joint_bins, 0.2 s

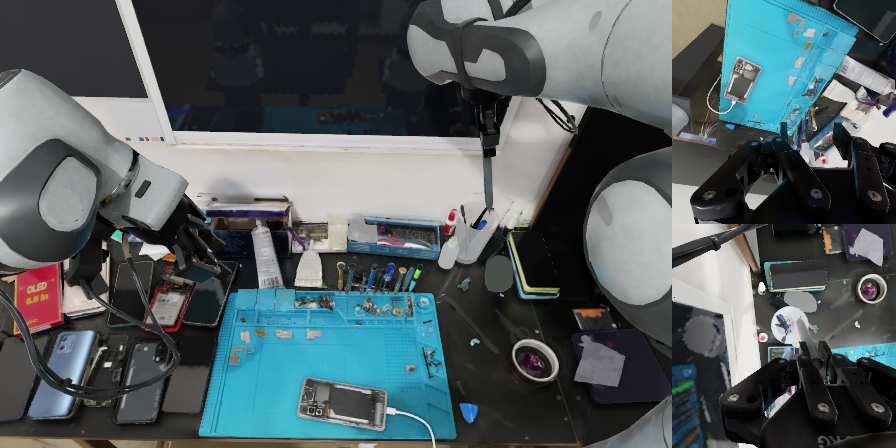R joints -5 6 12 -103 -19 103 -71, 576 -318 337, -4 -30 -95, -99 11 1, 16. L joints -18 -44 0 -160 -26 129 69, 339 127 305, 15 -41 -90, 94 33 0, 50. Camera -51 -39 827, 66 -1 -75, 1 -100 2

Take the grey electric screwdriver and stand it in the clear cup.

129 129 127 124 127 133 130 0 128 128 128 128 128 128 128 145
